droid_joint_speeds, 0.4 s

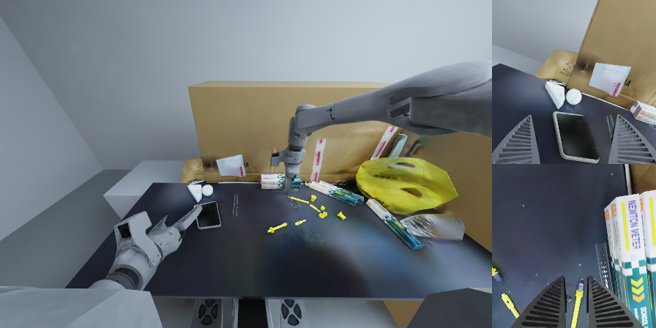R joints 35 -31 -123 -83 47 -49 53, 420 -182 66, 1 0 -100, 98 -18 1, 33. L joints 142 -17 -9 -166 -18 32 -12, 208 245 152, 92 -4 -39, 11 -93 34, 119. Base. Camera -116 23 578, 83 0 -55, 0 -100 1

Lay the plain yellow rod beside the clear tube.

[-0.10, -0.06, 0.09, 0.18, 0.07, -0.22, -0.03, 0.72, 0.00, 0.00, 0.00, 0.00, 0.00, 0.00, 0.00, 0.01, 0.000, 0.000, 0.000]
